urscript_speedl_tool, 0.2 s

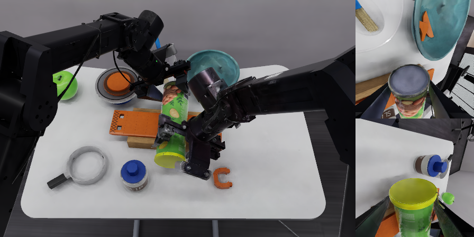R -17 636 315, -59 80 -6, -81 -59 7, 87. L -14 631 464, 52 85 -7, 85 -53 -5, 67. Camera 708, -1 85 53, 100 1 0

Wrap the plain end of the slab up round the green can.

speedl(in_tool([0.002, 0.007, -0.122, 0.00, 0.00, 0.00]), a=5) # right
rq_move(1) # right
speedl(in_tool([0.000, 0.000, 0.000, 0.00, 0.00, 0.00]), a=5) # left
rq_move(111) # left
